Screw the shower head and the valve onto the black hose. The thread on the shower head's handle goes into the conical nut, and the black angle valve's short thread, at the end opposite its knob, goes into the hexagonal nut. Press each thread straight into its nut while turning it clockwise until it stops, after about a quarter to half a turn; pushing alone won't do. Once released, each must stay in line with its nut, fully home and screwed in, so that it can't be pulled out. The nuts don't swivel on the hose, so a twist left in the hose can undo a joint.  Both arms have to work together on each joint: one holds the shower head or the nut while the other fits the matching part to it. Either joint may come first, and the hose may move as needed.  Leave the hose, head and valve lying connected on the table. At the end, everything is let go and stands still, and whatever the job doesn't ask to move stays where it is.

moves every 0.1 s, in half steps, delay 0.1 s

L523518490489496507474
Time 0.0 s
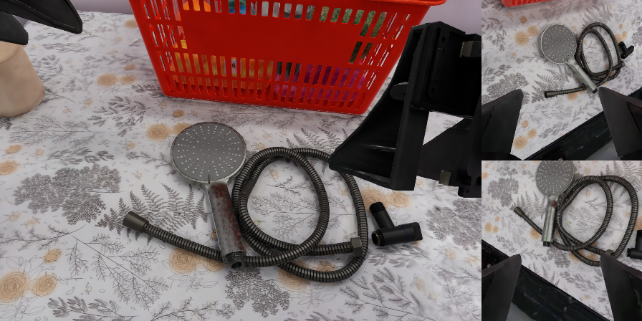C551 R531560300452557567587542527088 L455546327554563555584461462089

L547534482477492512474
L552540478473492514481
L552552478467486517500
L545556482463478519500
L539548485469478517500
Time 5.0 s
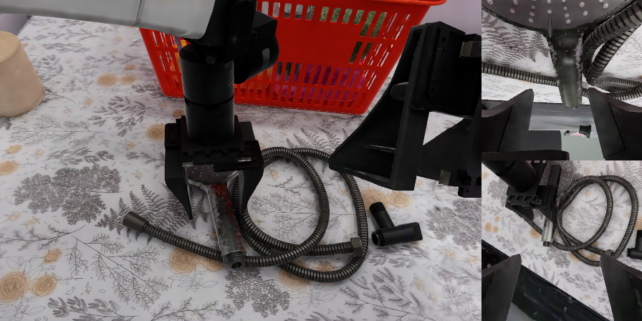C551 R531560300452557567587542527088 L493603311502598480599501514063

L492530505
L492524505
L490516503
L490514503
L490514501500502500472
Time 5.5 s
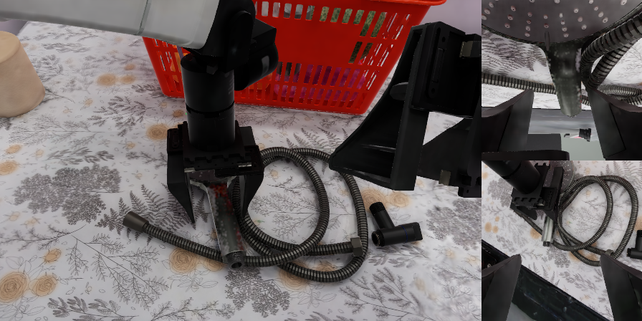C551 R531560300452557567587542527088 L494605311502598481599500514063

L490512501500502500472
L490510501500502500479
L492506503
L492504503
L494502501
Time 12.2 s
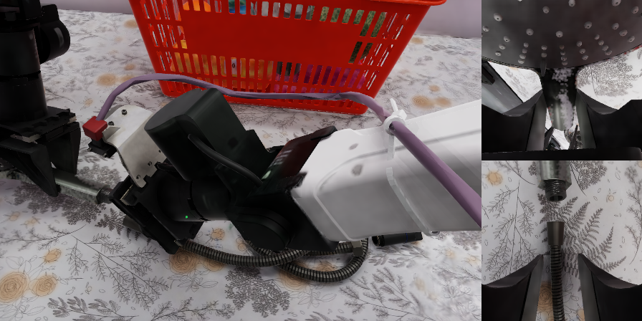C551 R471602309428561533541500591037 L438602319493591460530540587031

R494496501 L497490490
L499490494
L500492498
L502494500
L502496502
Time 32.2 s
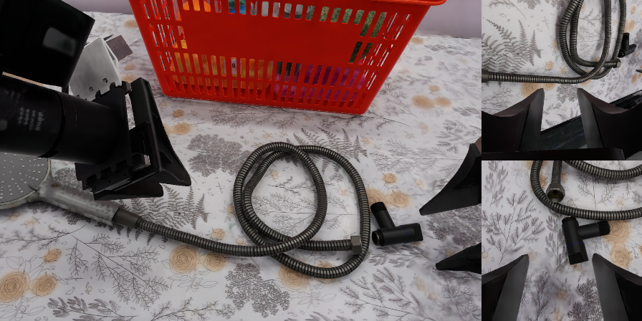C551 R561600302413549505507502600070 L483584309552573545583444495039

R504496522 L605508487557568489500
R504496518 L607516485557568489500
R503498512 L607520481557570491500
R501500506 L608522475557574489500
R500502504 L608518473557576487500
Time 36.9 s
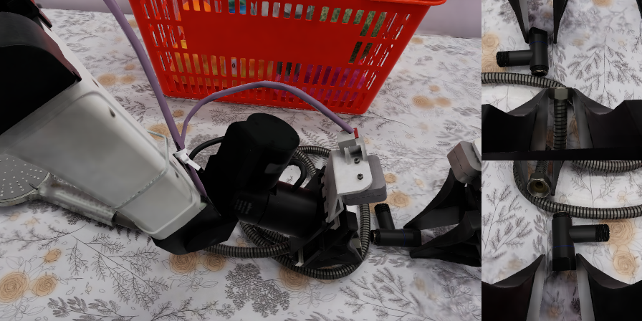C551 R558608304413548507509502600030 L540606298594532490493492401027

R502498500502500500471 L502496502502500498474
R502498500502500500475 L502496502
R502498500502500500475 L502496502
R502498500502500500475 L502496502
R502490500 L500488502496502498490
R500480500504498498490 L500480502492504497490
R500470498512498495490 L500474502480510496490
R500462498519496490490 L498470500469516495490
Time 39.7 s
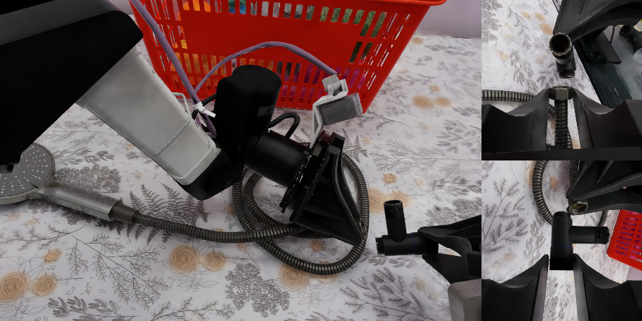C551 R552590293431560541478429567025 L538595299588507452463447424027

R511478535519512492490 L498504496
R513480535516512495490 L500504498
R511476535516512497490 L498504498
R509476533516510499490 L498504498
R507474534516510499490 L500504498
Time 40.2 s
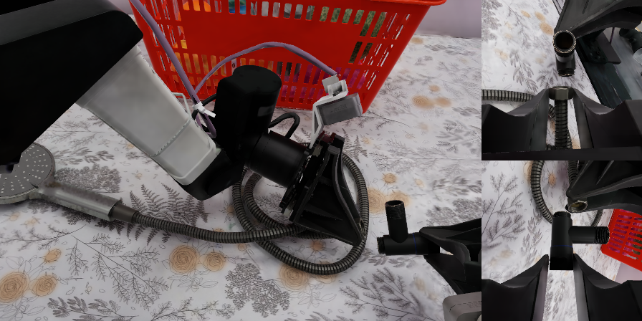C551 R553590294434560544477427564025 L538595299588508452463446424027

R505476530516508499490
R502480524512504499490
R502482518510502501490
R501488512506502501490
R501490506
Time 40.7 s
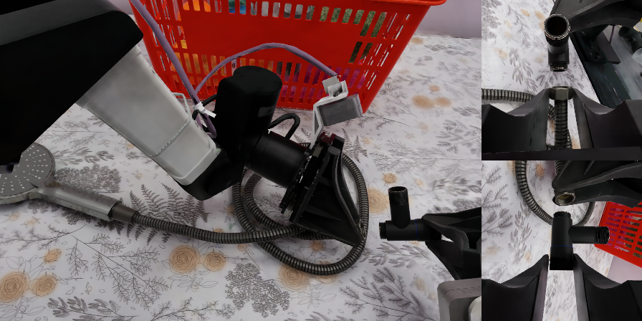C551 R553588297436558550478424561025 L538595299588508452464446424027

R500492502
R500496500
hold
hold
hold
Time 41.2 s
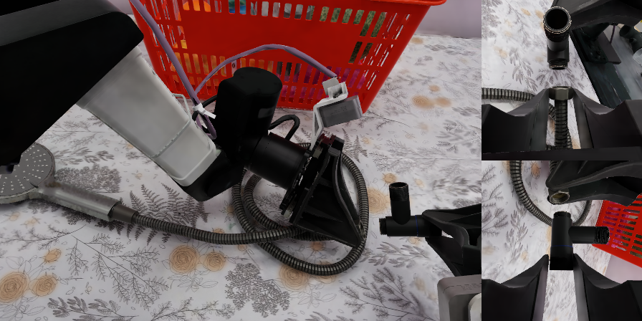C551 R553588297436557551479423560025 L538596299588508453464445424027

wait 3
R500498500498496494490 L504496500
R500498500495492488490 L508494499
R500498500493490487490 L512492499
R500494498495488486490 L514490499
R500494496497490490490 L516488499
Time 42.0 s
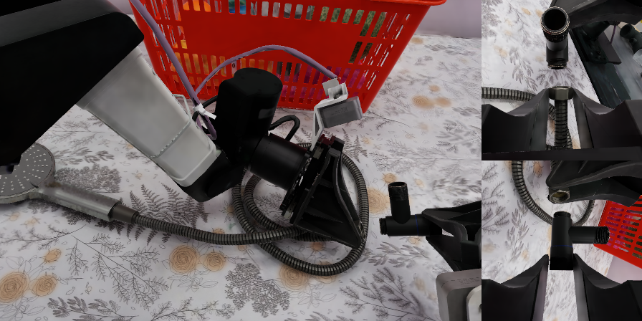C551 R553588298437561548476425562025 L538596299588509453465445424027

R499496494499492492490 L514488501
R499498494499494494490 L514486503
R500498496500494496490 L514484503
R498498496500494496490 L514484503
R498496498 L514484503
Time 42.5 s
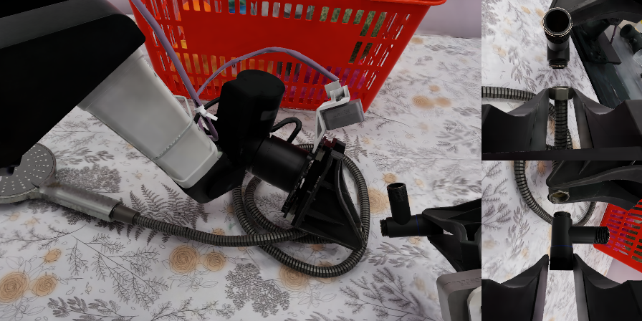C551 R553587298437563546472427562025 L538596298588509453465444425027

R498498498 L516482505
L516482505504502496490
L515484507
L513486507
L515486507504500496490
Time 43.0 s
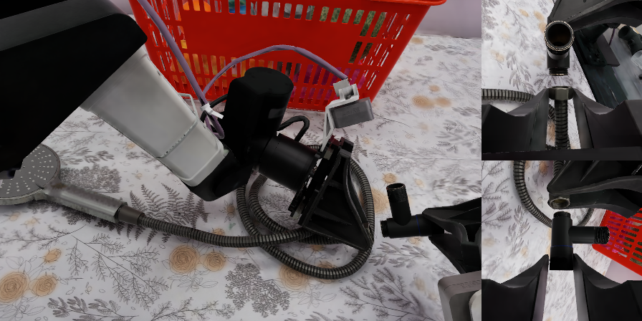C551 R553587297438564545470427561025 L540595298587509452465443425027

L517484507505498494490
L519484506505498494490
L519486506505498494490
L515486509505498494490
L513488509505498494490
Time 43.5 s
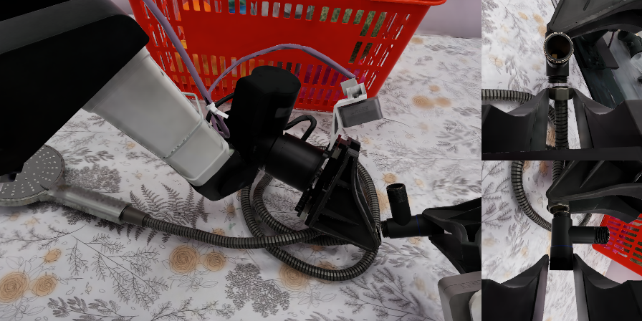C551 R553587297438564545470427561025 L542594297587509452465443426027

L511488509505500494490
L511488511507500493490
L511488511507500493490
L511488509507500491490
L509488509507500491490
L509490509507500491490
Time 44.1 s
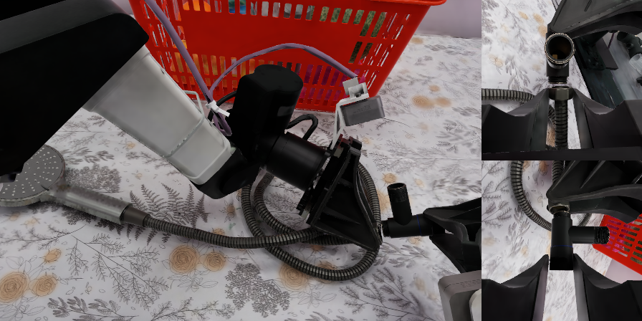C551 R554587298438564545470427561025 L542594297587510452466442426027

L509488509507500491490
L503492508507500491490
L499496508507500491490
R496500498 L495498508507500491490
R496500498 L491502509507500491490
L485504509507500491490
L483508507507498493490
L482510505505500494490
L482512504504500496490
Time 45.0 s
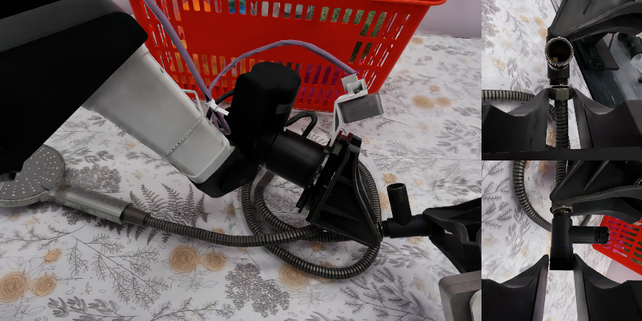C551 R553587297437564545470427561025 L542593298587509452465444425027

L482514504
R504502500 L482516502
R504502500 L482518502
R504504500 L482518500
R504502500 L484518499
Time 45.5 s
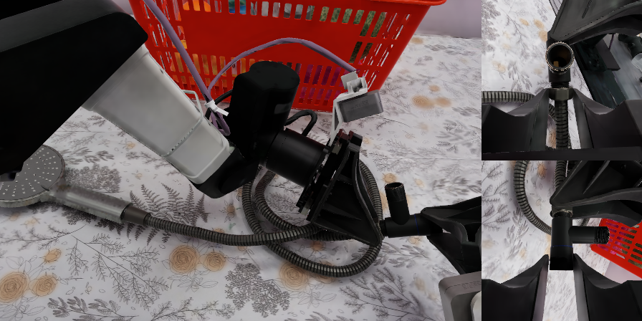C551 R553587297436563545470426561025 L542593298587508452463446424027

R504502500 L484516499
R504502502 L488514501
R504502502 L490514503
R504502502 L494512502
R504502502 L498512504
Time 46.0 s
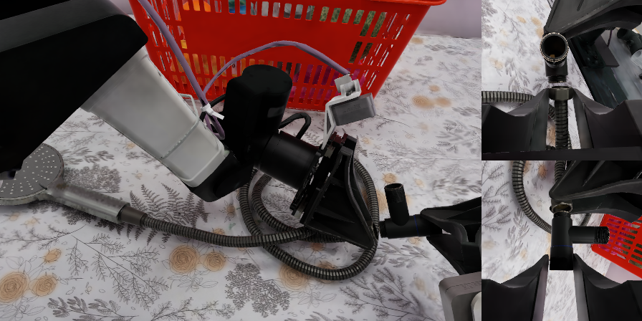C551 R553587297436563544470427561025 L540593297587507451462447425027

R504502502 L498510504
R504502502 L500508504
L500506504
L500504504
L500504504
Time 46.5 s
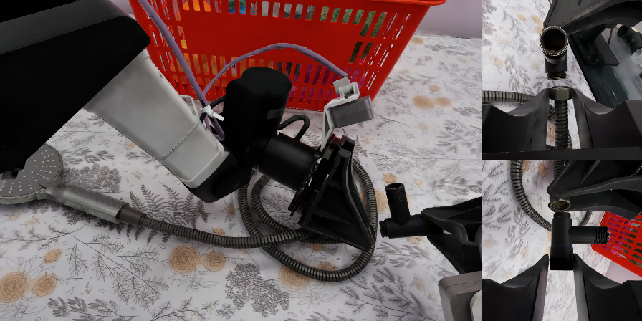C551 R553587297437563545470427561025 L540594297587507451462446425027

L500502504
hold
hold
hold
hold
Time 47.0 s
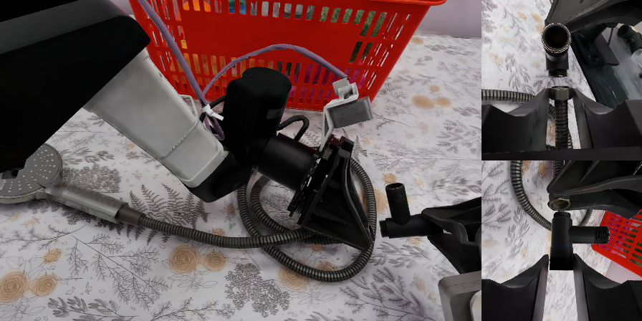C551 R553587297437563545470427561025 L540595297587508451463445425027

R498500496500500496490
R497498492499500490490
R499498492499500488490 L500500500
R499496492499500490490
R504490498499504494490 L500500500
R502486502 L502498500
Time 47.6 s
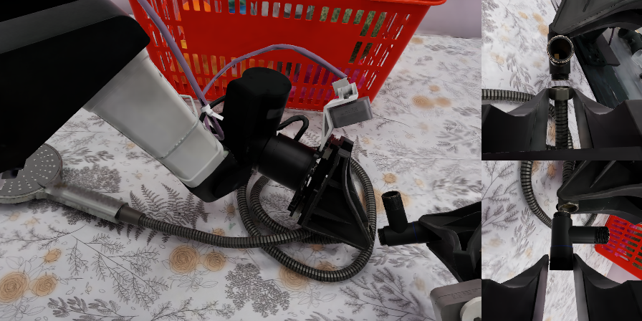C551 R553588296440567543465429562025 L540595298587508452463445425027

R500486502
R498486504
R498486502 L504496498
R498486502 L506496498
R498490502 L510494497
